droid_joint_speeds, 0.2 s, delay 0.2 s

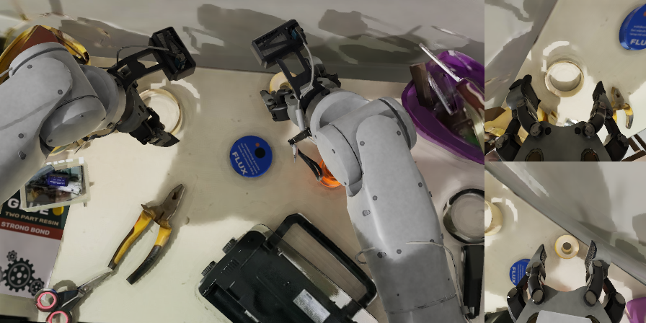R joints -63 -88 70 -76 -82 -13 53, 529 -50 41, 54 36 -76, 55 -84 0, 77. L joints 40 -57 -29 -76 41 -19 -56, 475 151 40, 22 -30 -93, -81 -58 0, 104. Camera 224 3 925, 20 1 -98, 5 -100 0

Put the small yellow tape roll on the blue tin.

[0.01, 0.00, -0.01, 0.13, -0.02, -0.01, -0.13, 0.38, 0.00, 0.00, 0.00, 0.00, 0.00, 0.00, 0.00, 0.14]
